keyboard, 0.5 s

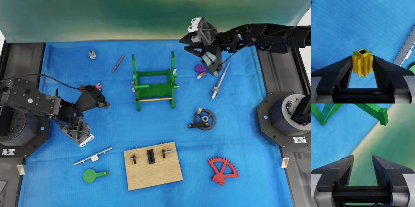R 102 609 446, -74 61 29, -56 -79 24, 29. L -249 706 180, 1 100 0, 65 -1 -76, 27. Camera 771, 0 93 36, 100 0 0

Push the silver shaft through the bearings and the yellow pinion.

R> d54 r5 w1 i9 e14 l9 L> x12
